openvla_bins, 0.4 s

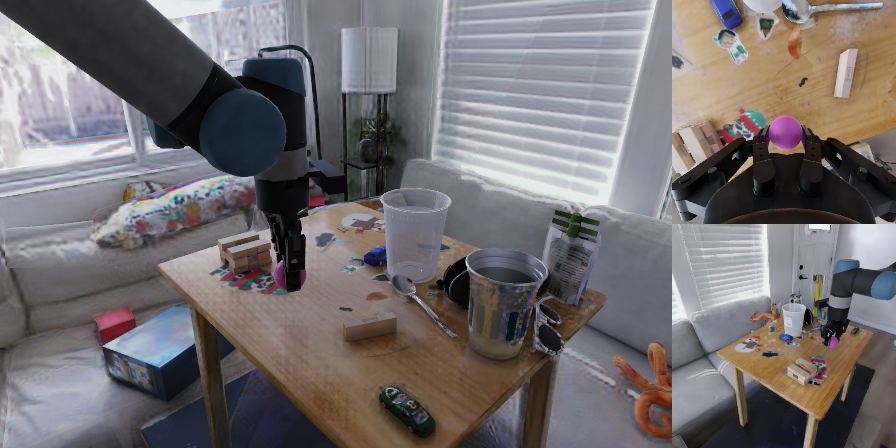R -72 73 662, 2 92 39, 33 36 -87, 45. Camera 388, -2 -92 -39

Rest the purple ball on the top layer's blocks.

83 94 181 128 104 117 15
